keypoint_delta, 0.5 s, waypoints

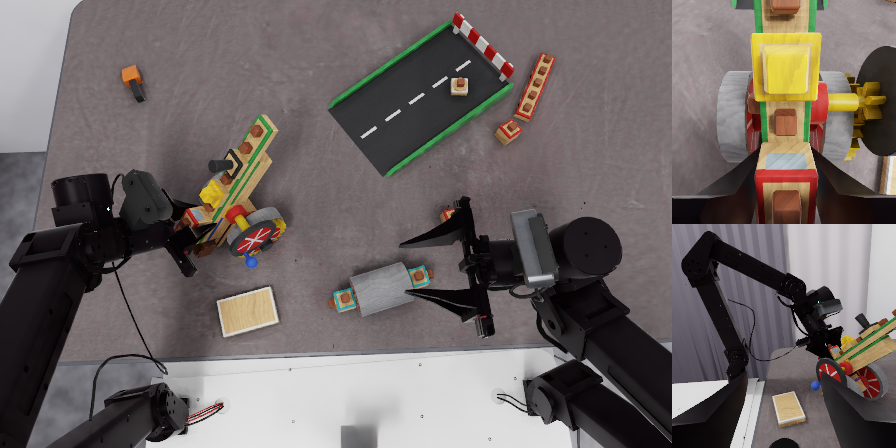R 92 515 104, -100 -3 -6, -6 9 99, 56. L -212 660 213, 58 69 42, 60 -1 -80, 31. Camera 765, 0 95 30, 100 0 0

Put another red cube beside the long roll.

R500500500500500500500500500 L494512497488491531526490480
